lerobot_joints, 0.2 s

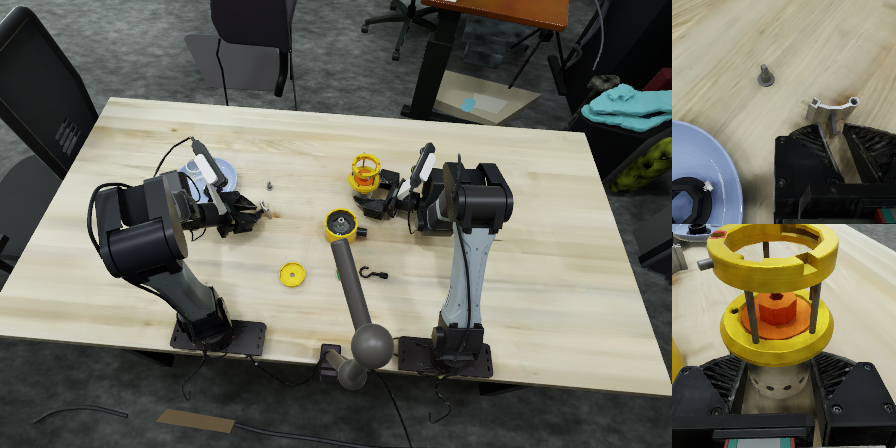R joints 4 132 50 59 -64 -21, 421 -45 25, 34 93 -17, 94 -34 0, 56. L joints 25 93 34 -11 54 66, 317 227 38, 53 -64 -56, -78 -63 -2, 22. Camera -170 -8 846, 50 3 -87, 9 -100 2
{"right_j1.pos": 4.0, "right_j2.pos": 132.4, "right_j3.pos": 50.1, "right_j4.pos": 59.1, "right_j5.pos": -63.8, "right_j6.pos": -21.1, "right_grip.pos": 60, "left_j1.pos": 24.7, "left_j2.pos": 93.0, "left_j3.pos": 34.4, "left_j4.pos": -10.9, "left_j5.pos": 53.9, "left_j6.pos": 66.4, "left_grip.pos": 24}

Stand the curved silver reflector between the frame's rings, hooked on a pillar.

{"right_j1.pos": 4.0, "right_j2.pos": 132.4, "right_j3.pos": 50.1, "right_j4.pos": 59.1, "right_j5.pos": -63.8, "right_j6.pos": -21.1, "right_grip.pos": 16, "left_j1.pos": 23.8, "left_j2.pos": 95.2, "left_j3.pos": 33.5, "left_j4.pos": -7.7, "left_j5.pos": 52.2, "left_j6.pos": 64.4, "left_grip.pos": 23}
